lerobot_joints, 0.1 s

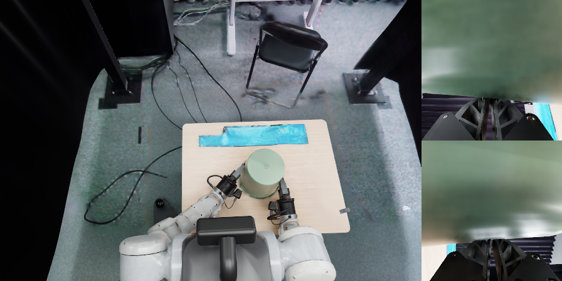R joints -115 -71 84 -64 -76 -2 -61, 317 -308 121, 99 7 11, -12 7 99, 0. L joints 76 -88 -26 -37 70 7 54, 389 -129 121, 71 -69 12, 14 -3 -99, 0. Camera 21 32 1316, 39 -1 -92, -3 -100 0
{"right_j1.pos": -115.2, "right_j2.pos": -70.6, "right_j3.pos": 84.4, "right_j4.pos": -63.9, "right_j5.pos": -75.6, "right_j6.pos": -1.8, "right_j7.pos": -61.1, "right_grip.pos": 0, "left_j1.pos": 75.8, "left_j2.pos": -88.2, "left_j3.pos": -26.1, "left_j4.pos": -37.4, "left_j5.pos": 70.5, "left_j6.pos": 7.1, "left_j7.pos": 53.9, "left_grip.pos": 0}

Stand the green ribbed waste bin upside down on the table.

{"right_j1.pos": -115.7, "right_j2.pos": -69.6, "right_j3.pos": 84.8, "right_j4.pos": -63.7, "right_j5.pos": -75.5, "right_j6.pos": -3.2, "right_j7.pos": -61.7, "right_grip.pos": 0, "left_j1.pos": 75.8, "left_j2.pos": -86.5, "left_j3.pos": -26.2, "left_j4.pos": -39.0, "left_j5.pos": 70.7, "left_j6.pos": 6.0, "left_j7.pos": 53.5, "left_grip.pos": 0}
